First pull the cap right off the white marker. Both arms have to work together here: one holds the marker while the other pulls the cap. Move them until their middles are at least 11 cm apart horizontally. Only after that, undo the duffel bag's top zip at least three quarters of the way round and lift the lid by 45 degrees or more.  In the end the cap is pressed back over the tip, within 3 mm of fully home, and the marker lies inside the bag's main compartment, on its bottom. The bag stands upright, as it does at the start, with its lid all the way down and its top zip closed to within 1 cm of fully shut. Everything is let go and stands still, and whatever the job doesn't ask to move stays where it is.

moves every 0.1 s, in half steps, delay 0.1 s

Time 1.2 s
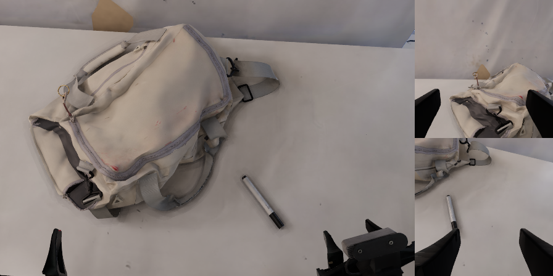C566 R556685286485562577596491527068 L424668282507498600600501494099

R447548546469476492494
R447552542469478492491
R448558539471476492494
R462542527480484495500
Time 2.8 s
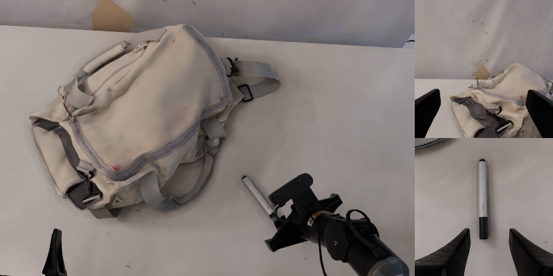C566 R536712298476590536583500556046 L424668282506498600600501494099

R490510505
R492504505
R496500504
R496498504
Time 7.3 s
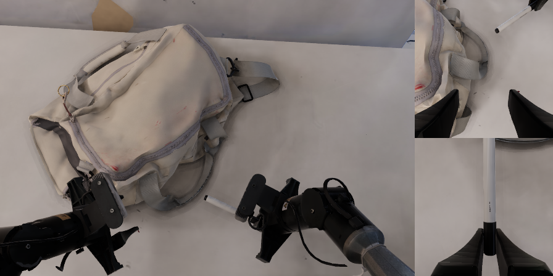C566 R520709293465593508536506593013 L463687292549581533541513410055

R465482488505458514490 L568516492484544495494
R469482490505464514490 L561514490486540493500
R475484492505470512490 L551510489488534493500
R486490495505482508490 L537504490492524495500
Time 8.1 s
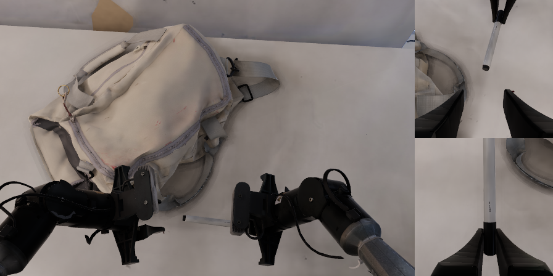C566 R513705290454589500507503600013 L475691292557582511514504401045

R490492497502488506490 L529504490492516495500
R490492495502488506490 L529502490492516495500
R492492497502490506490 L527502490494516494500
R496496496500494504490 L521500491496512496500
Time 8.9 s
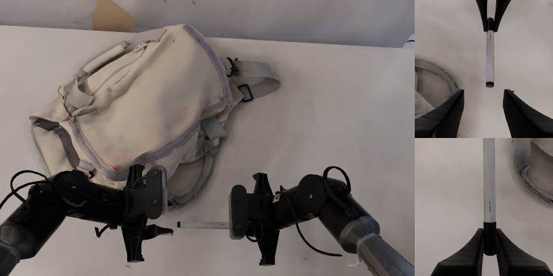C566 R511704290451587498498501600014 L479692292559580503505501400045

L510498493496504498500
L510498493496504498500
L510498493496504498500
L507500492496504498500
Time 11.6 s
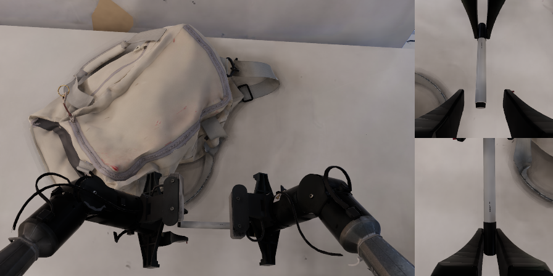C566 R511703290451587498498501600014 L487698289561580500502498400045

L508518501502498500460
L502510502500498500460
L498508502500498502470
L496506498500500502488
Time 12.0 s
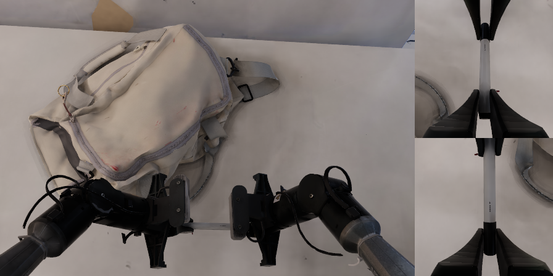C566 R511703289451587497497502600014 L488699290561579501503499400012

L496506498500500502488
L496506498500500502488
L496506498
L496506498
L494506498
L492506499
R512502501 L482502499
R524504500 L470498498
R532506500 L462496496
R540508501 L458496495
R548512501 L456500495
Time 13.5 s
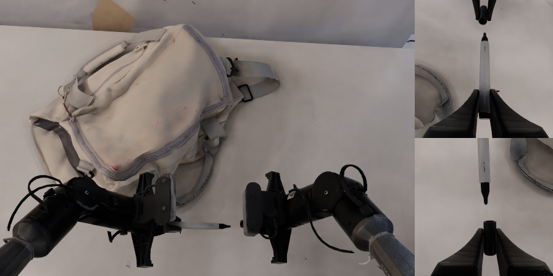C566 R517704291450586498500502600014 L482698290561579500504498400012

R523506490 L476492498
R519506489500494498490 L480494497
R513506487500494498490 L486494497
R509504485500494498490 L490496497
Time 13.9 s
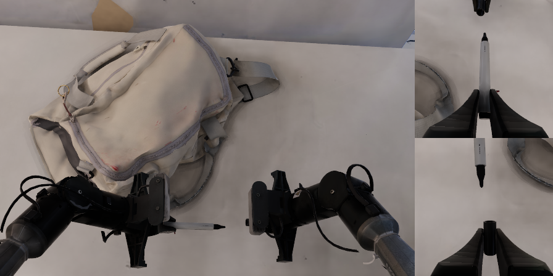C566 R519705292450587499500501600014 L480698289561580500503497400012

R507504486 L492496497
R505502488 L492496497
R505504488 L492496497
R505504490 L492496497
R505504488 L492496497
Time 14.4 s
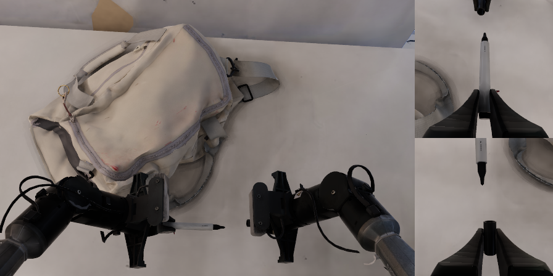C566 R520705291450587499500501600014 L479698289561580500503498400012

R505502490 L494498498
R505502490
R505504488
R505504488
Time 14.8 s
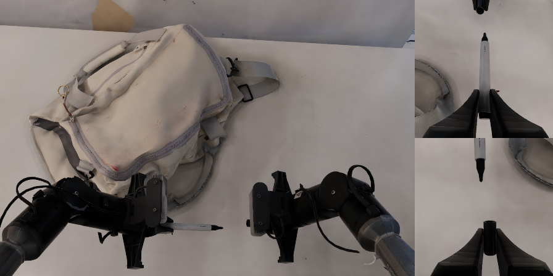C566 R520705291450587499500501600014 L479698289560580500503498400012

R505502490
R505502490
R505502490
R505502490
R505502490
R505504490
R503504490
R501502492
R502500496
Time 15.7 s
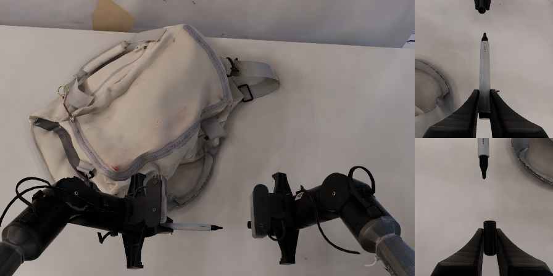C566 R520705291451587499499501600014 L478698289560580500503498400012

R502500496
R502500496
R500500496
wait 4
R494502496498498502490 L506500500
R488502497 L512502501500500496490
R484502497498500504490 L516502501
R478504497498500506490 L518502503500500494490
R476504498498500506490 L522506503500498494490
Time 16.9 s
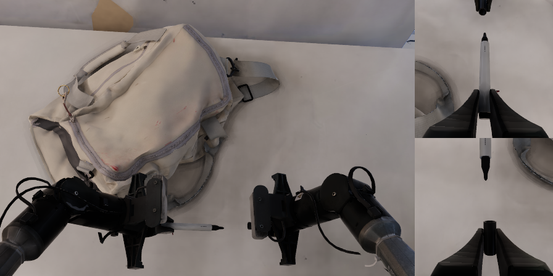C566 R519705290450586498498501600014 L479697289562579501502499400012

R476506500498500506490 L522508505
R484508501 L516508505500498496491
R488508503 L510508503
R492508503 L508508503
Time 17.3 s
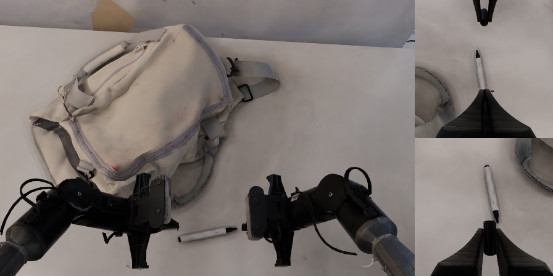C566 R517705289448585497497501600014 L481697289563577501502500400000

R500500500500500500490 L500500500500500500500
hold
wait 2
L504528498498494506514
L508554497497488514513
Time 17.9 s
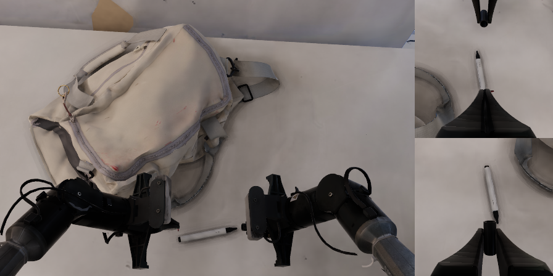C566 R517705289448585497497501600014 L482697289563577501502500400002

L510572499497484518521
L508572501495482518513
L504562504497484514507
L504542502497490510500
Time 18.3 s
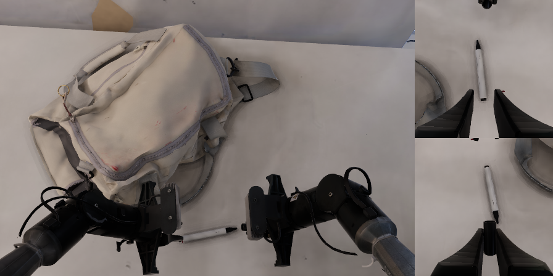C566 R517705289448585497497501600014 L483707288556583505509500400024

L504536502499492508513
L504532502499490508513
L504532502499490508507
L504530502496490506500
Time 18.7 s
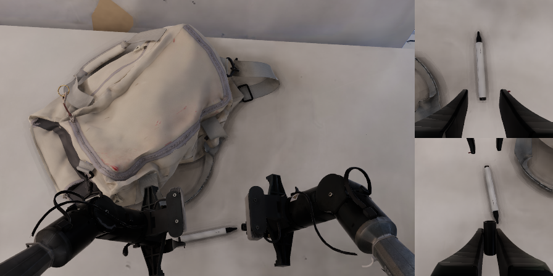C566 R517705289448585497497501600014 L483711288553585506512500401037

L502530502496492506500
L502528500496494506500
L502528500496492506500
L502524502498492506500
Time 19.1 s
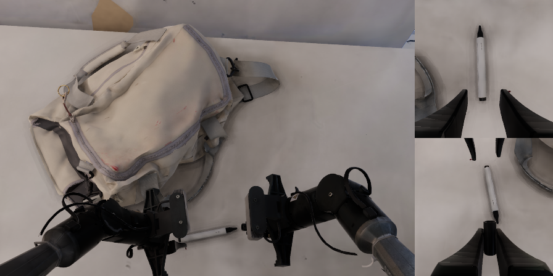C566 R517705289448585497497501600014 L483715288550586506514499401037

L502520502498494504500
L500514502
L500512500
L500510500
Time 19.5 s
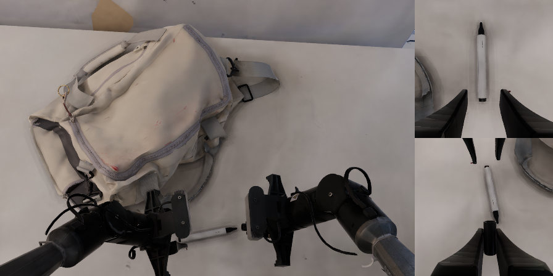C566 R517705289448585497497501600014 L483716288549587507516499401037

L502510502
L502508502
L502508502
L502508502
L502508502
L502508502
L502508502
L502508502
L502506502
L500504502
hold
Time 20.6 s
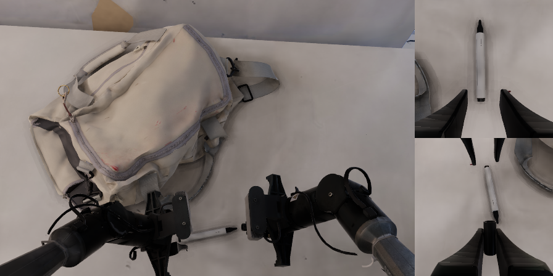C566 R517705289448585497497501600014 L483717288548587506516499401037

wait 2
L504514502
L506526504
L506530504502498498500
L504522502
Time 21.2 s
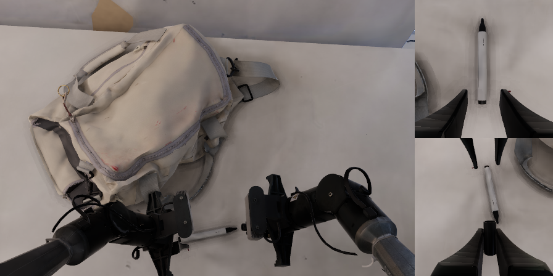C566 R517705289448585497497501600014 L484720288548587507518498402037

L504518500
L504516500
L504518498
L502516498
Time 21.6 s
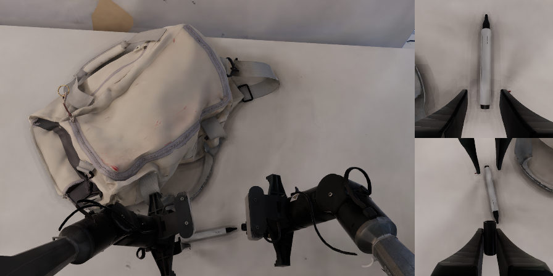C566 R517705289448585497497501600014 L485723289549587509520499402037

L502516498
L502516498
L502512498
L502508498500502500462
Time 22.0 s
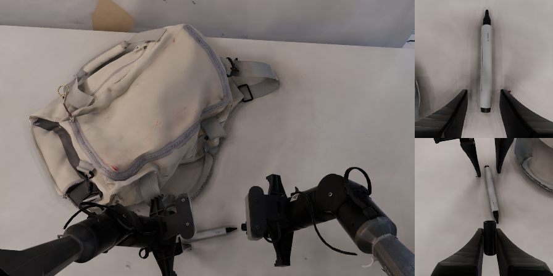C566 R517705289448585497497501600014 L485725289548587509520499402037

L500504496500502500462
L500502496500502500477
L500502496500504500489
L500500496500504500489
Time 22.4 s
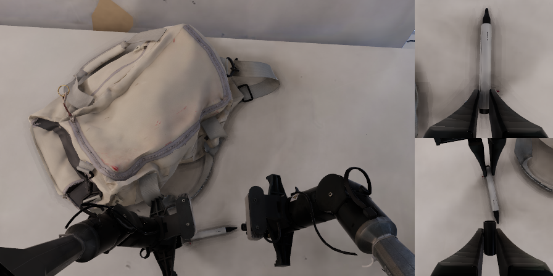C566 R517705289448585497497501600014 L485726289549587509520499402012

L500500496500504500489
hold
hold
hold
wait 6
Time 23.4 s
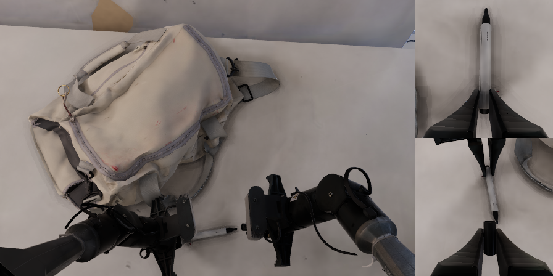C566 R517705289448585497497501600014 L485726289549587508518499402012

hold
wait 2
L496480498
L490458499
L488438499500500502490
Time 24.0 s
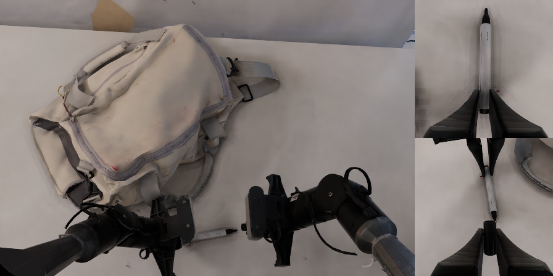C566 R517705289448585497497501600014 L485724288548587507517498401012

L488428503500500504490
L491424509501504508490
L493422510501508512490
L491420511501510516490
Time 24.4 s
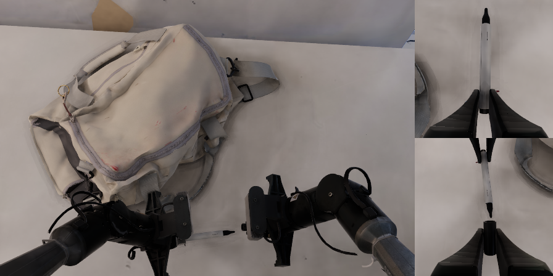C566 R517705289448585497497501600014 L483715287545589504513498401012

L491420509501512518490
L491420509501512518490
L492418507501512516490
L498442502503508510490
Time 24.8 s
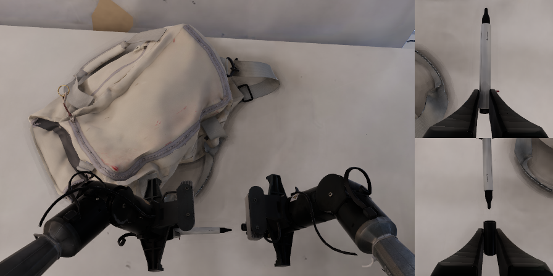C566 R517705289448585497497501600014 L481703289534594499504497400012

L502464502
L504480502
L508484505504498496490
L510482507506498496490
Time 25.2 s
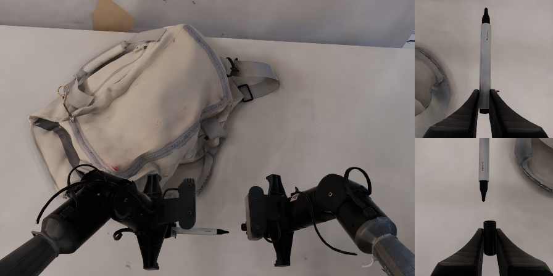C566 R517705289448585497497501600014 L480700288531595497502496400012

L510482507506498496490
L510482507506498496490
L508484507506498496490
L508484507506498496490
L510484507506498496490
L510484507506498496490
L510484507506498496490
L510484507506498496490
L510484507506498496490
L506486506504498496490
L504490504
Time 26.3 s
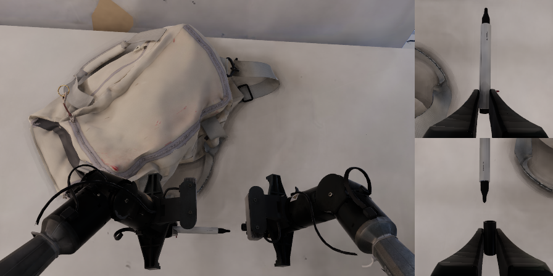C566 R517705289448585497497501600014 L480699288532595498502497400012

L502494502
L502496502
L502496502
L502496502
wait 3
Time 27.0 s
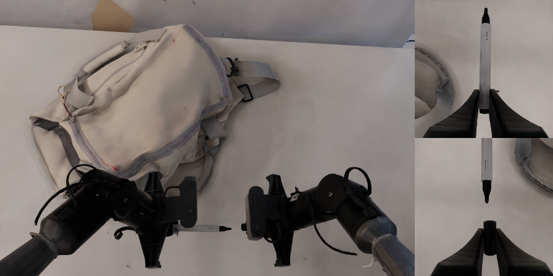C566 R517705289448585497497501600014 L481698289532595499502498400012

hold
R494500498 L506498502
R488502495 L510498503
R490502497 L510500503
R494502500 L506504500
L502506498
R500502504 L502508498
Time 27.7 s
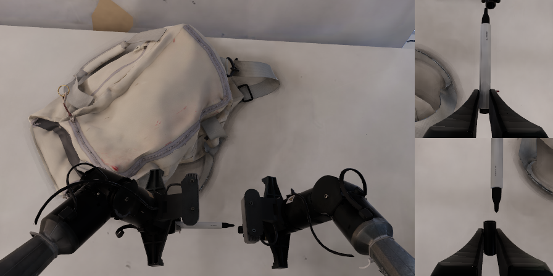C566 R515705288448585496495501600014 L482697290533594500503499400012

R500502504 L502508498
L502510498
L502510496
L502510496
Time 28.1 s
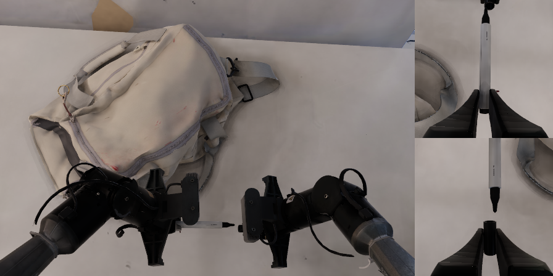C566 R515705289448585497496501600014 L482697290534594501503500400012

L500510496
L500510496
L500510496
L500510496
L500510496
L500510498
L500508498
L500506498
hold
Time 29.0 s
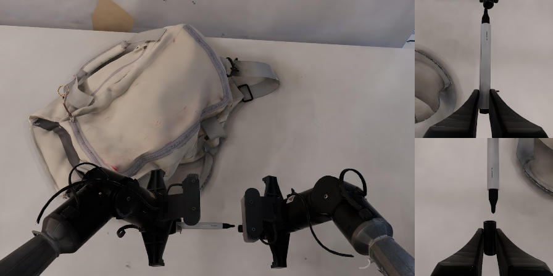C566 R515705289448585497496501600014 L482697290533594500503499400012

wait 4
R498498500 L500504498
R496496502 L502504498
R496496502 L504504498
R494496502 L506504498
R490494503 L508504499
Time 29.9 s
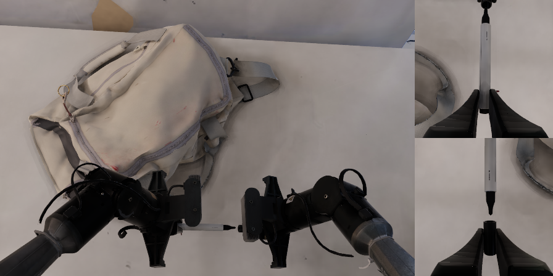C566 R515705289448585497497502600014 L483698289533595499502498400012

R486492503 L512504501
R482492505 L516502503
R487492509 L512498505
R491490509 L510496505
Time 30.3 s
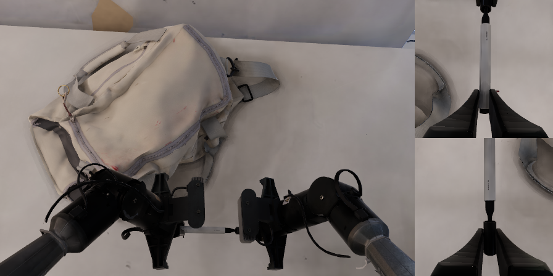C566 R514705288448585496497503600014 L483699288532595497503496400012

R493488508 L508496507
R493488508 L508494507
R493488510 L508494507
R493488510 L508494507
R493488510 L508494507
R493488508 L508494507
R493488508 L508496505
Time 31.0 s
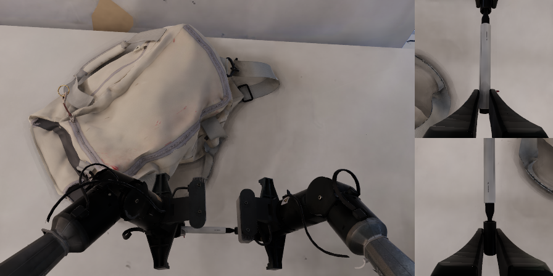C566 R514705288448586496497503600014 L484699288531595497503496400012

R494490506 L506496504
R494490506 L506496504
R494490506 L506496504
R494490506 L504496504
R494490506 L504496504
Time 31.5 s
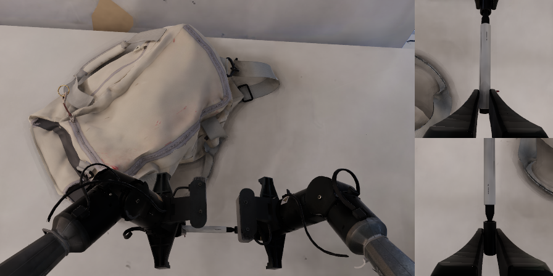C566 R513705288448586496497503600014 L484699289531595498502497400012

R496492506 L502496504
R498494504
R498494502
R498496502
